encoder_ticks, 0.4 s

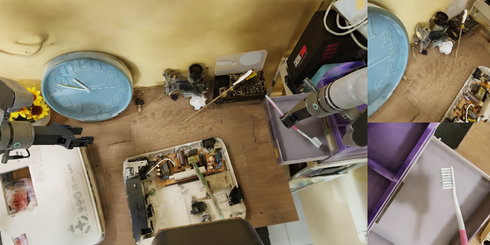R joints 40 49 -105 -97 -85 -87 1, 348 -286 237, 19 14 -97, -56 83 1, 7. L joints -36 -76 72 75 93 106 -156, 374 221 252, 16 -58 -80, -70 -64 32, 44. Camera 109 12 962, 34 -5 -94, -16 -99 0
2501,2603,849,945,1080,1056,2059,7,1638,1180,2863,2906,3104,3250,268,44

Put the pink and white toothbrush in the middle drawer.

2479,2593,865,955,1090,1063,2037,0,1638,1180,2863,2906,3104,3250,268,44
